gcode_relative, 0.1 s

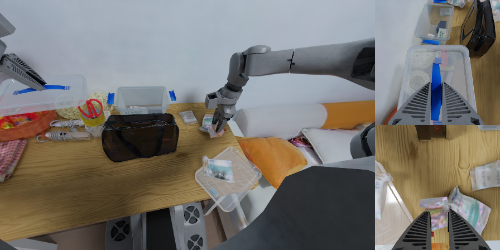R 331 -312 88, 1 1 -100, 100 0 1, 41. L 446 374 268, 12 -37 -92, -98 -19 -5, 23. Base. Head -15 49. Camera -115 9 633, 64 -24 -73, -21 -97 14

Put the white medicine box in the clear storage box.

T1 G91 G1 X13.5 Y9.9 Z15.3 A0.6 B-1.3 C0.0 S39.6
T2 G91 G1 X0.0 Y0.0 Z0.0 A0.0 B0.0 C0.0 S19.2
